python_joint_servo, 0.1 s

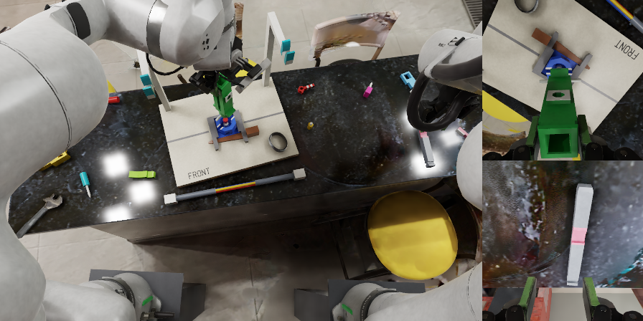R joints 13 17 -32 -126 6 127 -28, 466 -473 100, -23 0 -97, 14 -99 -3, 45. L joints -8 0 -17 -122 -2 121 106, 483 76 248, -3 -2 -100, -79 62 1, 33. Camera 75 5 917, 32 2 -95, 4 -100 -1
right.servo_j([0.233, 0.292, -0.550, -2.194, 0.102, 2.222, -0.497])
right.gripper.move(0.045)
left.servo_j([-0.132, 0.005, -0.292, -2.132, -0.037, 2.118, 1.858])
left.gripper.move(0.033)

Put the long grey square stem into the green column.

right.servo_j([0.205, 0.405, -0.539, -2.122, 0.138, 2.231, -0.491])
left.servo_j([-0.136, 0.015, -0.295, -2.178, -0.013, 2.190, 1.901])
left.gripper.move(0.000)
